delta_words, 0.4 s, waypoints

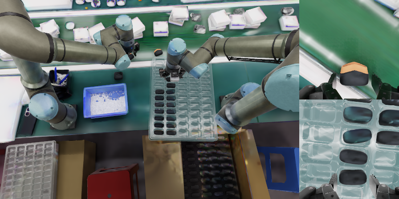R 108 971 461, 0 100 0, -100 0 -6, 60. L -134 1003 613, -1 100 0, 78 0 63, 67. Camera 1022, -1 95 32, 100 1 0

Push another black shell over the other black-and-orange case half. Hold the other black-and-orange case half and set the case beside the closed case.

R down 3 tipaway 0 close 40 L down 6 tipaway 0 close 40
